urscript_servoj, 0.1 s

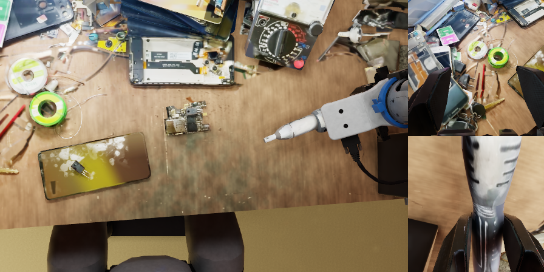R joints -33 -68 34 23 -18 -21 68, 251 -315 40, 6 0 -100, 94 33 5, 26. L joints 16 46 61 -57 -17 80 -75, 185 230 179, 70 -39 -60, -51 -86 -3, 61. Camera 170 15 697, 5 -14 -99, -1 -99 14
servoj([-0.5736, -1.1871, 0.6010, 0.4078, -0.3211, -0.3718, 1.1900]) # right
rq_move(173) # right
servoj([0.2707, 0.8006, 1.0580, -0.9914, -0.2960, 1.4040, -1.3159]) # left
rq_move(65) # left

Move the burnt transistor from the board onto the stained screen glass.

servoj([-0.4034, -1.3631, 0.4746, 0.0033, -0.3000, -0.1869, 1.0522]) # right
rq_move(255) # right
servoj([0.0785, 0.9885, 0.7735, -1.0373, -0.9467, 1.5467, -0.6779]) # left
rq_move(113) # left
